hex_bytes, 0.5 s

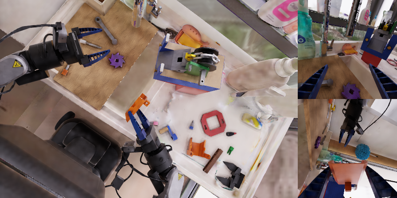R 41 603 6, -50 -12 86, -27 -92 -28, 74. L -75 596 254, 94 3 34, 33 -27 -90, 91. Camera 743, 15 98 8, 99 -15 0

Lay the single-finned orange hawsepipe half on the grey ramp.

800800800800800800AE695086880683C99B7941F7
